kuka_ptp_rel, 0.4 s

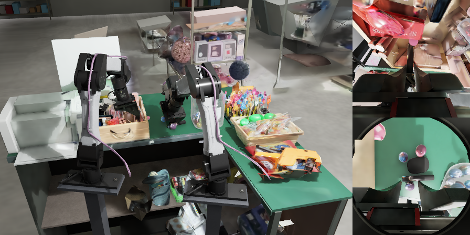R joints 27 116 76 -15 -2 -2, 421 -10 32, 51 29 -81, 50 -87 0, 51. L joints -3 108 86 -69 11 -114, 360 148 101, -2 -20 -98, 93 36 -9, 21. Camera -804 -187 771, 86 11 -50, 13 -99 0

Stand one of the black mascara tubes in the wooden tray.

R: PTP_REL {A1 -0.11, A2 -0.10, A3 -0.32, A4 0.37, A5 -0.52, A6 -0.23}
R: GRIP(51.6)
L: PTP_REL {A1 0.00, A2 0.05, A3 0.07, A4 -0.05, A5 0.00, A6 0.00}
L: GRIP(0.0)
